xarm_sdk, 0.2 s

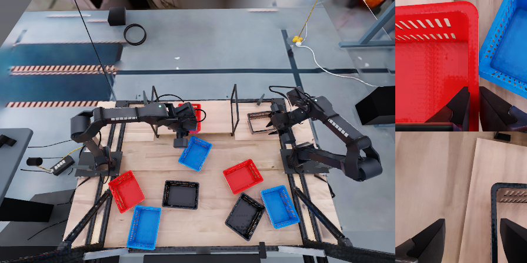R 128 -326 134, -1 52 -85, 98 16 8, 35. L 126 63 139, 17 -36 -91, -98 3 -20, 5. Camera -258 14 916, 44 0 -90, -1 -100 -1
right.set_servo_cartesian([128.1, -326.2, 133.9, 174.5, -30.9, 101.9])
right.set_gripper_position(373)
left.set_servo_cartesian([125.9, 63.0, 139.2, -167.7, -20.6, -96.3])
left.set_gripper_position(56)

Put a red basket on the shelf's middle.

right.set_servo_cartesian([138.0, -333.4, 126.5, 172.9, -26.8, 102.4])
right.set_gripper_position(364)
left.set_servo_cartesian([136.0, 55.3, 139.3, -167.7, -20.5, -96.1])
left.set_gripper_position(0)
